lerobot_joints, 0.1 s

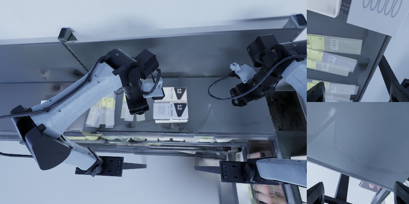R joints 9 86 78 -81 0 -16, 252 -271 165, 0 1 -100, 42 -91 0, 72. L joints -40 98 90 -84 0 32, 230 119 165, -3 2 -100, -95 -30 2, 70. Camera 11 -2 710, 38 11 -92, 4 -99 -10
{"right_j1.pos": 9.0, "right_j2.pos": 86.5, "right_j3.pos": 77.7, "right_j4.pos": -81.2, "right_j5.pos": -0.2, "right_j6.pos": -16.1, "right_grip.pos": 74, "left_j1.pos": -39.9, "left_j2.pos": 97.9, "left_j3.pos": 89.5, "left_j4.pos": -83.6, "left_j5.pos": -0.1, "left_j6.pos": 32.3, "left_grip.pos": 71}

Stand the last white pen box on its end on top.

{"right_j1.pos": 9.0, "right_j2.pos": 86.5, "right_j3.pos": 77.7, "right_j4.pos": -81.2, "right_j5.pos": -0.2, "right_j6.pos": -16.1, "right_grip.pos": 75, "left_j1.pos": -25.8, "left_j2.pos": 87.3, "left_j3.pos": 75.7, "left_j4.pos": -77.9, "left_j5.pos": 0.1, "left_j6.pos": 32.9, "left_grip.pos": 71}
